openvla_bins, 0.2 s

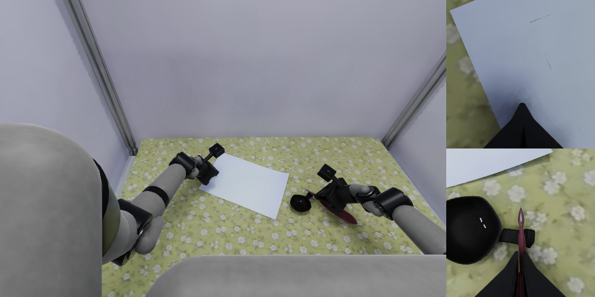R 333 168 771, -47 25 85, 66 -55 52, 4. L -39 102 859, 42 31 85, 65 55 -52, 0. Base. Camera 700, 1 -70 -72

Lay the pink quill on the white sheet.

130 120 123 129 129 127 2 128 128 128 128 128 128 0 128 128 128
